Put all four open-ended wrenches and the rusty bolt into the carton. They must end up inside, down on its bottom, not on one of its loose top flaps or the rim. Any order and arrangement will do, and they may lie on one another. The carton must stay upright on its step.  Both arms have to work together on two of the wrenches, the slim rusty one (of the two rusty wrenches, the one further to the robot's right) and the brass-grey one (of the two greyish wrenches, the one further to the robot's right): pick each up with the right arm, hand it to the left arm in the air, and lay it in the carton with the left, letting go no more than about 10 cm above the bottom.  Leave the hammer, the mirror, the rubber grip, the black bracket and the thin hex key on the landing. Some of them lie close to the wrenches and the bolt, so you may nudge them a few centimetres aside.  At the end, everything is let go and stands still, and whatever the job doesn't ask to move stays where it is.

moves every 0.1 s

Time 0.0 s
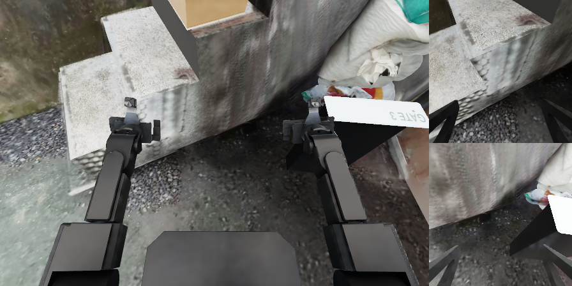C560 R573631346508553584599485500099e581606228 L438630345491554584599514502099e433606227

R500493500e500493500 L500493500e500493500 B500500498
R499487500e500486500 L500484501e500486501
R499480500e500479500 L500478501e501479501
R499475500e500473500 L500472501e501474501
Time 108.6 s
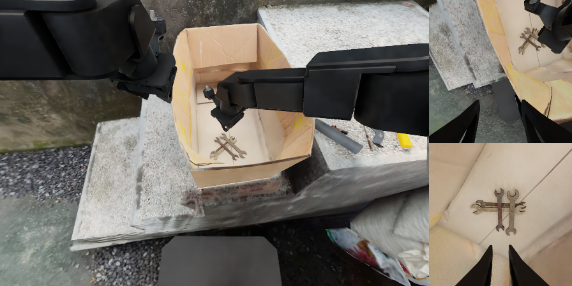C560 R511631342497600497571504570019e571544311 L471578324503598519598501479050e402516297

R497435495500497503500
R500434496500496501500
R499432497500495501500
R502435496501494501500
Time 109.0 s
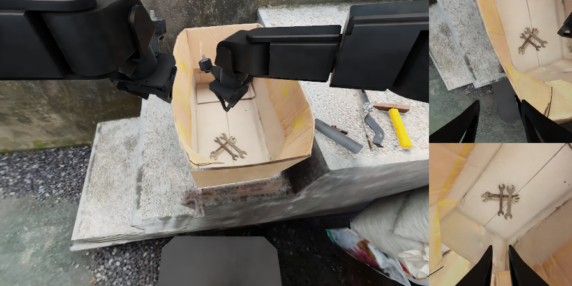C560 R511604342498600498567503574019e579530312 L471578324503598519598501479050e402516297

R505439495500494501500
R518452493500494501500
R528464492500494501500e529461491
R546483486499495500500e540468485
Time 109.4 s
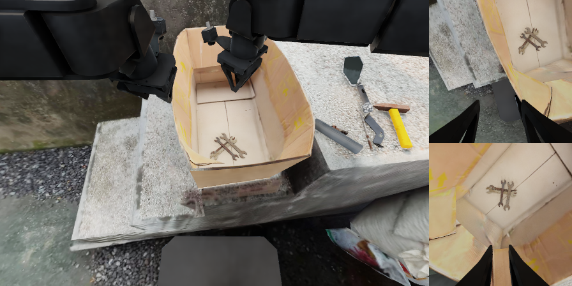C560 R517585340495600498560504580019e589517310 L471578324503598519598501479050e402516297

R561495486501494497500
R568508480499494498500
R571515477498495497500
R569513477498495498500e549491467
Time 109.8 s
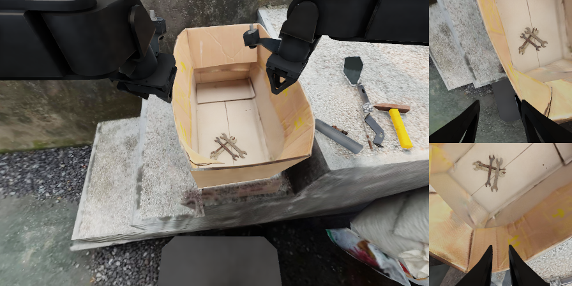C560 R541585335496600500553502585019e608512299 L471578324503598519598501479050e402516297

R568513477498495498500e546491464
R570509480499495497500
R569509480499496499500
R568511480499497499500
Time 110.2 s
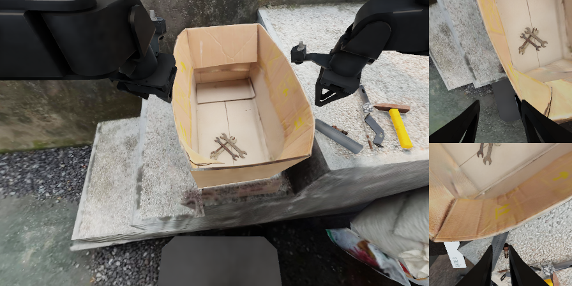C560 R567588329498600501544500590019e624509285 L471578324503598519598501479050e402516297

R567512480499497499500
R556516483499498499500
R548521487499500498500
R533527491
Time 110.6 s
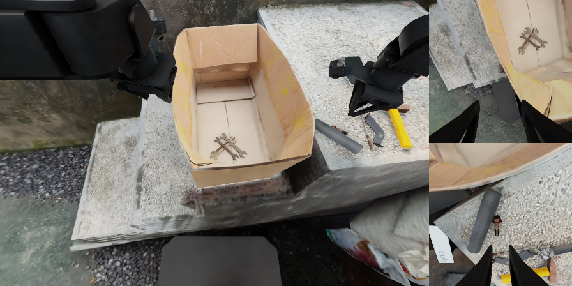C560 R585592325498600504538497593019e633510274 L471578324503598519598501479050e402516297

R523532491497502499500
R514531491496501499500
R511525492496502499500
R508515495497502499500
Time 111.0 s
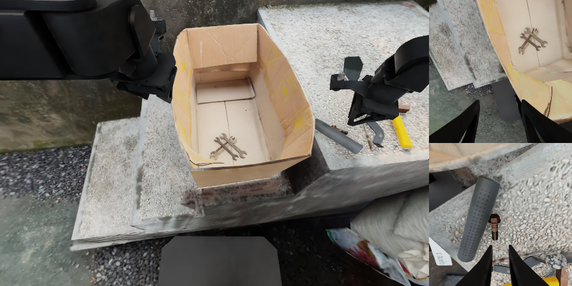C560 R588600324498600503538498592019e634512273 L471578324503598519598501479050e402516297

R506510495497502499500
R505508495
R504508494
R504508494
R504508494
R504508494
R504508494
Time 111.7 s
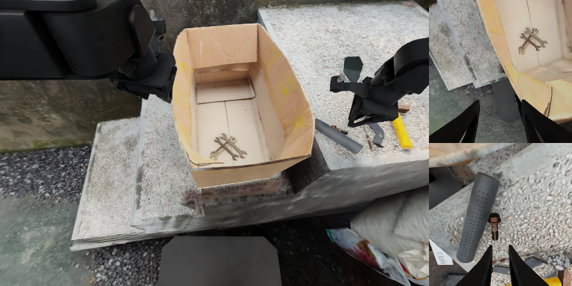C560 R589601324498600502539499592019e634513273 L471578324503598519598501479050e402516297

R503506496
R502503498
hold
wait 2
R500506498
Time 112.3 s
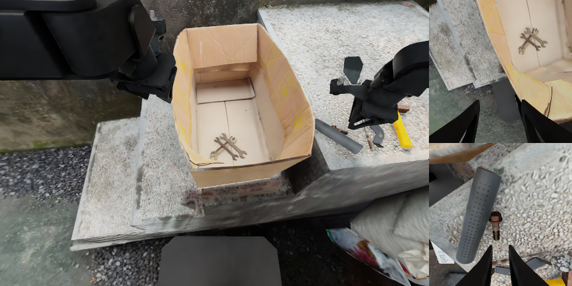C560 R589602323498600501539500592019e634513274 L471578324503598519598501479050e402516297

R500511496
R500509496
R500507498
R499506502
